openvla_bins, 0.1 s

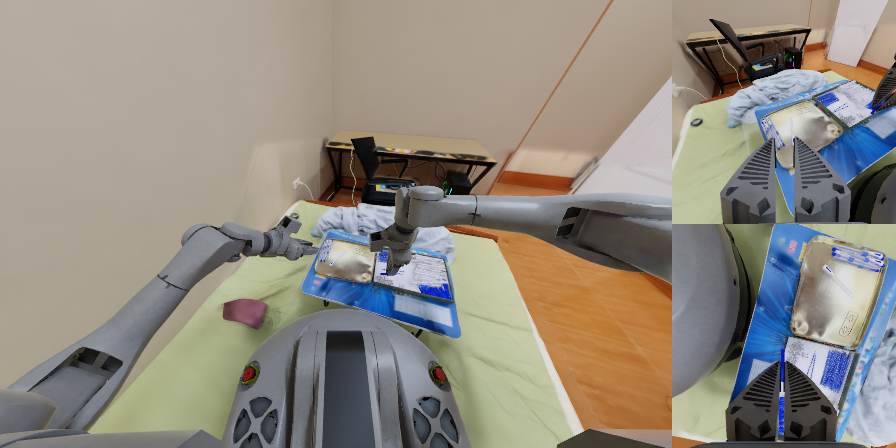R 202 183 711, 2 73 69, 1 -69 73, 5. L -91 93 749, 49 16 86, 74 44 -50, 32. Base. Camera 730, 1 -75 -66

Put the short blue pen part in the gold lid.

128 127 131 128 130 129 6 128 128 128 128 128 128 72 128 128 128
